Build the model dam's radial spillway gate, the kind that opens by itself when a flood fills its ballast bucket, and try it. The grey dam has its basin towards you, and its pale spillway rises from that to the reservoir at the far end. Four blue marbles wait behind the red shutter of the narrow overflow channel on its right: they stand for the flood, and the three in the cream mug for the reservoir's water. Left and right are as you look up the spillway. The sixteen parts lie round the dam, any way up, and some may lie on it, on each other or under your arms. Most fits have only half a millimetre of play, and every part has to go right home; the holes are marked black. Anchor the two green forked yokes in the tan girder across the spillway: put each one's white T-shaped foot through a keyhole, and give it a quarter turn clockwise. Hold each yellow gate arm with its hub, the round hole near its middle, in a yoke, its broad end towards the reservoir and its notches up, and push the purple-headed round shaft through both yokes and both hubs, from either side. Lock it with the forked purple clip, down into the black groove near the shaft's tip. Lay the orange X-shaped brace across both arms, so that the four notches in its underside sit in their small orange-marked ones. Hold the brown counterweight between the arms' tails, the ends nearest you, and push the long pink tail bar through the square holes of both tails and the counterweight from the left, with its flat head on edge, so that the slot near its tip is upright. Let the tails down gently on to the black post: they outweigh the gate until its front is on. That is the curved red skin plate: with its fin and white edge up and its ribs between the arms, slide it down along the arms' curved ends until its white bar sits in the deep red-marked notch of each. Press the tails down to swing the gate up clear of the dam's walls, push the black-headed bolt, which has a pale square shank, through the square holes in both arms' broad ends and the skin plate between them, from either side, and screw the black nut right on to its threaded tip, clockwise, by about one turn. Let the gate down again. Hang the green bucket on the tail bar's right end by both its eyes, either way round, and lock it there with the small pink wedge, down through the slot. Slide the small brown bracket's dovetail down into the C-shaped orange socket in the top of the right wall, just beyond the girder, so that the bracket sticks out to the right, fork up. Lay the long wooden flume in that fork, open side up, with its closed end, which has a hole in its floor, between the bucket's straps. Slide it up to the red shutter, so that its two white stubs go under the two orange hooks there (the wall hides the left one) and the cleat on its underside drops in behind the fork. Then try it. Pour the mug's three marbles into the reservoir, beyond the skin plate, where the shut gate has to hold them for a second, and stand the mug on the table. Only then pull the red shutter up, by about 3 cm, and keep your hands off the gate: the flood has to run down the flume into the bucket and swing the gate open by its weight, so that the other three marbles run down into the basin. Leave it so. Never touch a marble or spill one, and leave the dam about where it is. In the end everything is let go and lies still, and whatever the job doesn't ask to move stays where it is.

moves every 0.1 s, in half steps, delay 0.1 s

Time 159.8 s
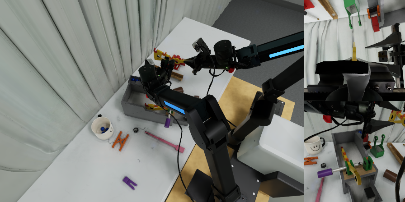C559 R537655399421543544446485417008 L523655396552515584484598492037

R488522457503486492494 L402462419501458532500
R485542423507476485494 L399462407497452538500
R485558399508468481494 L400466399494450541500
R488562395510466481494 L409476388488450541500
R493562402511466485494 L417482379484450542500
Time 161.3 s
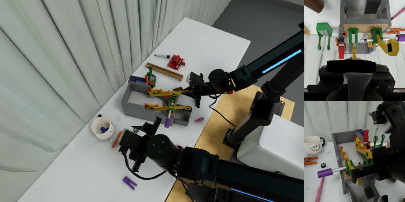C559 R534675369418553521475499403008 L483642304430546555458536417042

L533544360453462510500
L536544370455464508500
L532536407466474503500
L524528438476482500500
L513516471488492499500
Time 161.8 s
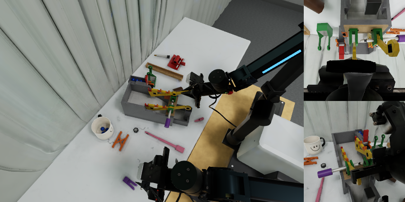C559 R534675369418553521475499403008 L490649275415550518481503402042

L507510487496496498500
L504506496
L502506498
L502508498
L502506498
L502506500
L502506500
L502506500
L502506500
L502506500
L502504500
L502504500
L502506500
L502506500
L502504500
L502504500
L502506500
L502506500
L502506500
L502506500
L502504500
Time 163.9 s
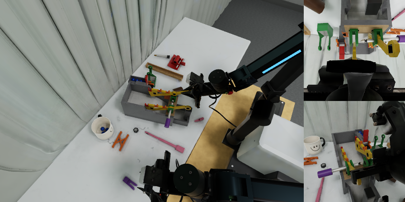C559 R534675370418553521474500403008 L491650272415551514484499401042

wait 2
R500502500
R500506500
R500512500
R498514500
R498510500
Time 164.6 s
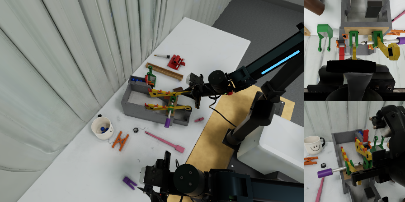C559 R534677370418554521474500403008 L491651272415551514484499401042

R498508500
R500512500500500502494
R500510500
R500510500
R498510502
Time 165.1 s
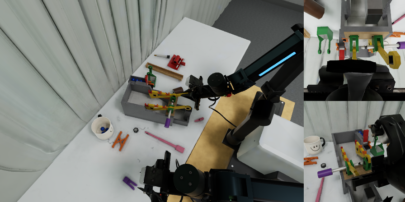C559 R534680369418553522474500403008 L491651272415551514484500401042

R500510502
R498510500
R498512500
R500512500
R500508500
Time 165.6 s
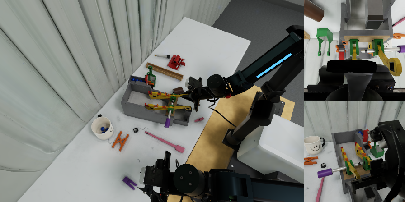C559 R534683370418553522474500403008 L491651272415551514484500401042

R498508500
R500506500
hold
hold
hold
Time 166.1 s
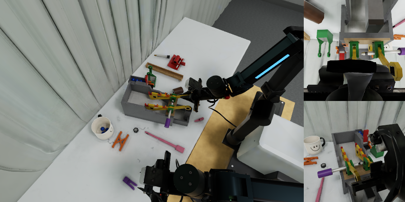C559 R534684370418553522474500403008 L491651272415551514484500401042

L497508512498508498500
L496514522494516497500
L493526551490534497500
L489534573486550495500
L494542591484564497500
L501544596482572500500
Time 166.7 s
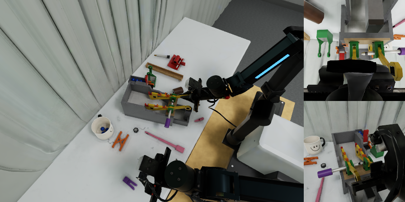C559 R534684370418553522474500403008 L490658282423557528462495408042

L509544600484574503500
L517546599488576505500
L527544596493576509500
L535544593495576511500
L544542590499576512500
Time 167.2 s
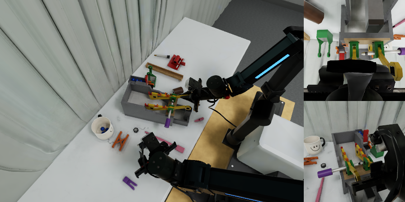C559 R534684370418553522474500403008 L492669302447562557421488440042

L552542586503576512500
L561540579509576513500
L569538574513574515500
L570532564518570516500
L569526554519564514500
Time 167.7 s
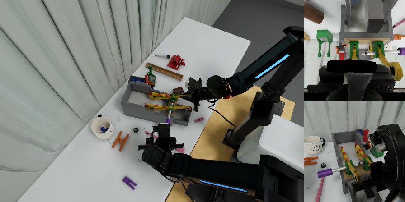C559 R534684370418553522474500403008 L506682322487557582402481498042

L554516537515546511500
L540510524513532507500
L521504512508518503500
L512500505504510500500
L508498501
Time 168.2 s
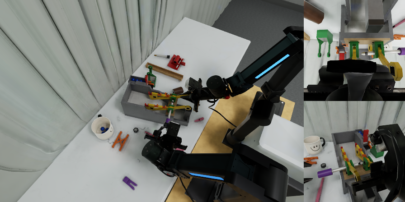C559 R534684370418553522474500403008 L514686329507550587406474522042

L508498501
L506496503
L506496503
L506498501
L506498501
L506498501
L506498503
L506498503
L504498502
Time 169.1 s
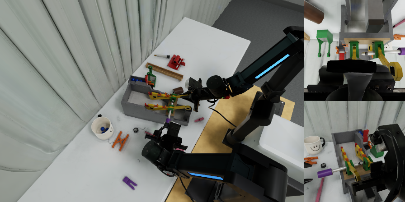C559 R534684370418553522474500403008 L515686329508549587406474523042

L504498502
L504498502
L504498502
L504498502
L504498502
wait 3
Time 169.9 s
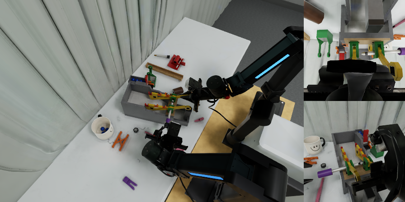C559 R534684370418553522474500403008 L515685329509549587406474524042

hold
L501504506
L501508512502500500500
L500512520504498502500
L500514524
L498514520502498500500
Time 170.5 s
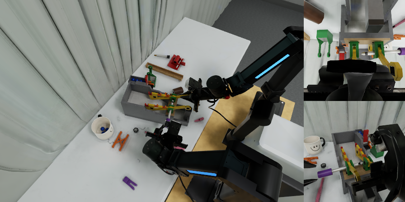C559 R534684370418553522474500403008 L516687332510547588407474525042

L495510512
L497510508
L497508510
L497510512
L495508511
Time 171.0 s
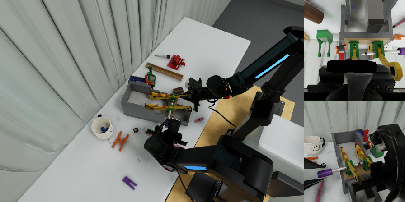C559 R534684370418553522474500403008 L517689336511546588407474525042

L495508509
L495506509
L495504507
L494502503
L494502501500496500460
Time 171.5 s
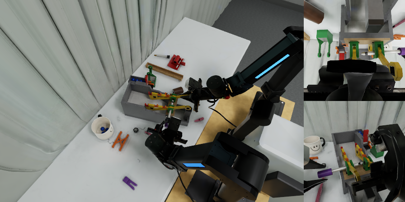C559 R534684370418553522474500403008 L517690338511546588407474525042

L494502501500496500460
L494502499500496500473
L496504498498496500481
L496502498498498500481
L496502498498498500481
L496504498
